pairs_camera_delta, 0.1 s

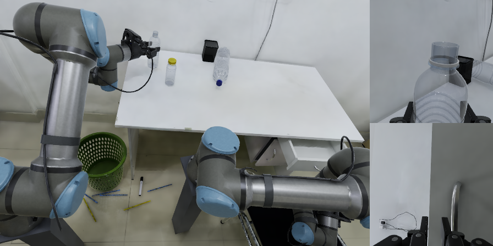R 660 242 996, 29 -91 31, -16 27 95, 18. L -152 -383 1102, 64 -38 66, 72 60 -35, 56. Camera 1478, 15 -64 -76

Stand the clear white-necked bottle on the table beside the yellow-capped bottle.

R: position x=+0 y=+0 z=+0 rotation rx=-0.1 ry=+0.0 rz=+0.0 grip=-1 | L: position x=-2 y=+8 z=+9 rotation rx=+0.0 ry=+0.0 rz=+0.0 grip=-40
